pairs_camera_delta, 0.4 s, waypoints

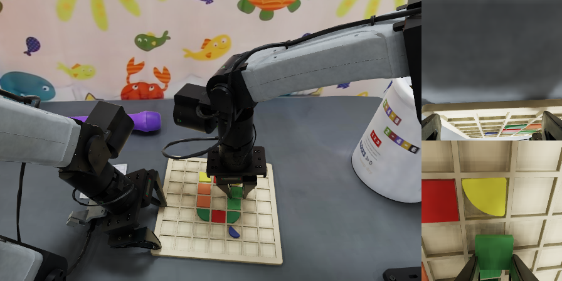R 50 99 609, 7 75 66, 100 -2 -8, 24. L -95 145 556, 48 61 63, 2 -73 68, 80. Camera 521, 6 -71 -70

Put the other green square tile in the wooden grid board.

R: position x=-2 y=-1 z=+4 rotation rx=-0.2 ry=+0.0 rz=-0.4 grip=-5 | L: position x=-19 y=+23 z=+3 rotation rx=-1.6 ry=-3.8 rz=+5.6 grip=+1
